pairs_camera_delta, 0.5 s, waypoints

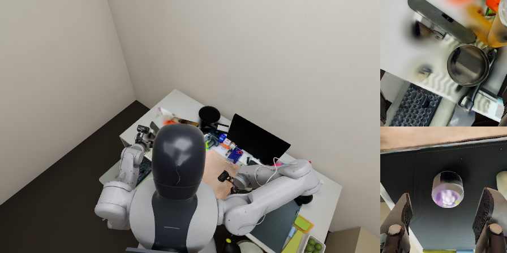R 281 406 1226, -2 57 82, 70 -58 42, 70. L -264 81 1272, 17 -32 93, 97 23 -10, 121. Camera 1332, 3 -57 -82

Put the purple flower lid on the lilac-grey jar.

R: position x=-13 y=-11 z=+0 rotation rx=+0.0 ry=-0.2 rz=-0.2 grip=+1
